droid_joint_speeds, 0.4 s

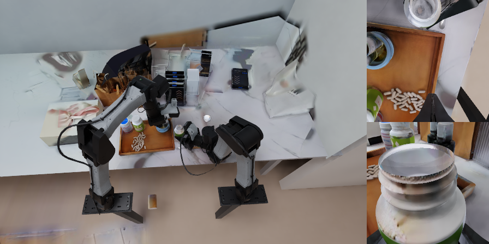R joints 32 111 22 74 -24 -6, 300 -32 66, 53 81 -25, 83 -55 -1, 48. L joints -37 112 111 -87 9 40, 282 55 190, -7 -15 -99, -97 -22 10, 0. Camera -174 -28 923, 54 -3 -84, -6 -100 0

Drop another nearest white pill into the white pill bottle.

[0.00, 0.00, 0.00, 0.00, 0.00, 0.00, 0.62, 0.19, -0.36, -0.91, 0.47, -0.14, 1.17, 0.78]
